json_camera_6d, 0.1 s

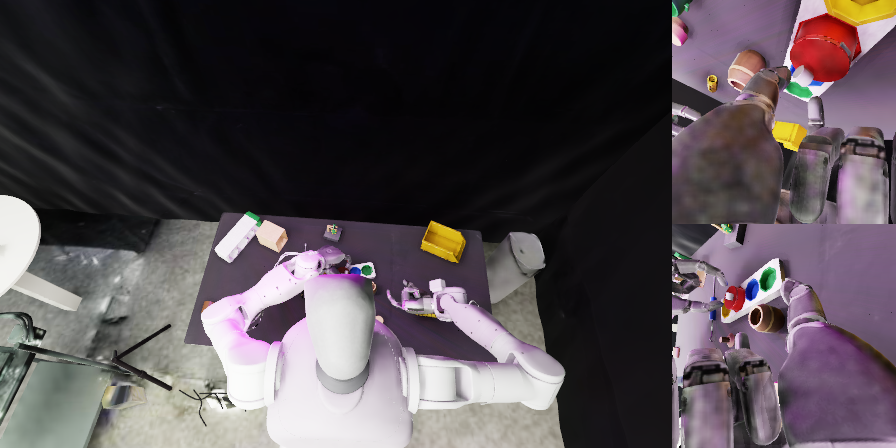R 232 232 1283, -49 -59 64, 86 -43 26, 61, tips -52 -61 200, -50 -135 201, -25 -78 97, -4 -80 91, 14 -84 82. L 37 187 1379, 38 58 72, 36 -81 47, 31, tips -43 82 193, -43 123 194, -22 83 95, -3 85 90, 15 90 78. Camera 1357, -1 -50 -87
{"right": {"position": [0.232, 0.232, 1.283], "rotation": [-0.124, -0.684, -0.719, 0.864, -0.431, 0.260], "gripper": 0.061, "thumb": [-0.052, -0.061, 0.200], "index": [-0.050, -0.135, 0.201], "middle": [-0.025, -0.078, 0.097], "ring": [-0.004, -0.080, 0.091], "little": [0.014, -0.084, 0.082]}, "left": {"position": [0.037, 0.187, 1.379], "rotation": [-0.854, -0.080, 0.514, 0.357, -0.810, 0.466], "gripper": 0.031, "thumb": [-0.043, 0.082, 0.193], "index": [-0.043, 0.123, 0.194], "middle": [-0.022, 0.083, 0.095], "ring": [-0.003, 0.085, 0.090], "little": [0.015, 0.090, 0.078]}}

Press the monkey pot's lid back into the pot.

{"right": {"position": [0.232, 0.232, 1.283], "rotation": [-0.124, -0.684, -0.719, 0.864, -0.431, 0.261], "gripper": 0.064, "thumb": [-0.051, -0.061, 0.200], "index": [-0.050, -0.134, 0.201], "middle": [-0.025, -0.078, 0.097], "ring": [-0.004, -0.080, 0.091], "little": [0.014, -0.085, 0.082]}, "left": {"position": [0.036, 0.173, 1.354], "rotation": [-0.854, -0.080, 0.514, 0.356, -0.809, 0.467], "gripper": 0.034, "thumb": [-0.043, 0.082, 0.193], "index": [-0.043, 0.123, 0.194], "middle": [-0.022, 0.083, 0.095], "ring": [-0.003, 0.085, 0.090], "little": [0.015, 0.090, 0.078]}}
